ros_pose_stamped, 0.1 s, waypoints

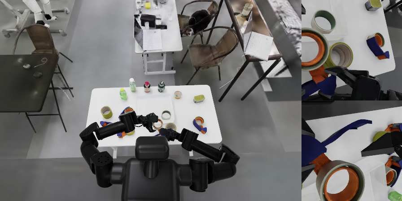R 348 -82 127, 33 53 -78, 94 -25 23, 44. L 411 -21 194, 16 -64 -75, -98 -1 -20, 107. Camera -100 -17 1474, 49 3 -87, 3 -100 -2
right_pose: {position: {x: 0.3484, y: -0.0816, z: 0.1272}, orientation: {x: -0.726, y: -0.604, z: -0.311, w: 0.103}}
right_gripper: {position: 0.0436}
left_pose: {position: {x: 0.4106, y: -0.0214, z: 0.1938}, orientation: {x: 0.638, y: -0.684, z: 0.309, w: 0.171}}
left_gripper: {position: 0.1066}

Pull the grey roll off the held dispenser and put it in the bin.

right_pose: {position: {x: 0.3455, y: -0.0753, z: 0.1250}, orientation: {x: -0.722, y: -0.608, z: -0.309, w: 0.112}}
right_gripper: {position: 0.0000}
left_pose: {position: {x: 0.4133, y: -0.0251, z: 0.1839}, orientation: {x: 0.629, y: -0.693, z: 0.307, w: 0.175}}
left_gripper: {position: 0.1063}
